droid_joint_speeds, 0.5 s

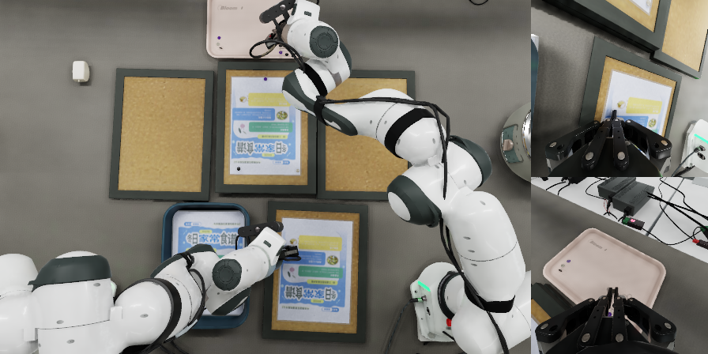R joints 28 66 5 -61 -10 159 6, 758 -41 60, 45 28 -85, 54 -84 1, 9. L joints -76 31 -10 -133 -36 192 -57, 108 -69 26, 9 -43 -90, 17 -88 44, 0. Camera 209 -1 1267, 9 0 -100, 0 -100 0

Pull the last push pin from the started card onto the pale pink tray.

[0.01, 0.03, -0.01, 0.03, -0.01, 0.01, 0.02, 1.00, 0.00, 0.00, 0.00, 0.00, 0.00, 0.00, 0.00, 1.00]
